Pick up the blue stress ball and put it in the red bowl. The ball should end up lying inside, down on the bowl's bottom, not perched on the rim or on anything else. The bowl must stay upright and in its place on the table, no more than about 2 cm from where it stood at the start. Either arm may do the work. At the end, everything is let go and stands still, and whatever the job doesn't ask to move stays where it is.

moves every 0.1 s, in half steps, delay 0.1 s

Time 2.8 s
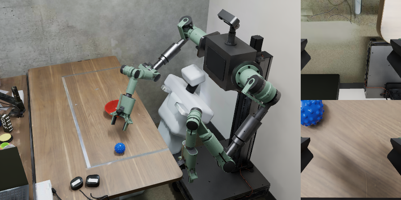C535 R449801605469585458420500559077e503766702 L541807521499600502465497594077e589783519

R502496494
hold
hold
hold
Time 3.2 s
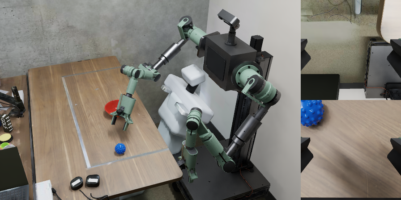C535 R449800604469585458419500559077e503766702 L541807521499600502465497594077e589783519

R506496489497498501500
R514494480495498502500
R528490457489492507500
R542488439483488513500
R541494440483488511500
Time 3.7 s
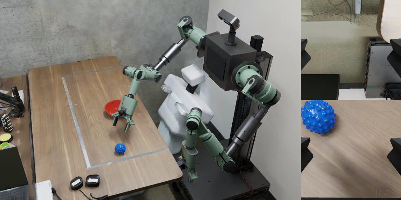C535 R453798598467581451417500556077e506768701 L541807521499600502465497594077e589783519

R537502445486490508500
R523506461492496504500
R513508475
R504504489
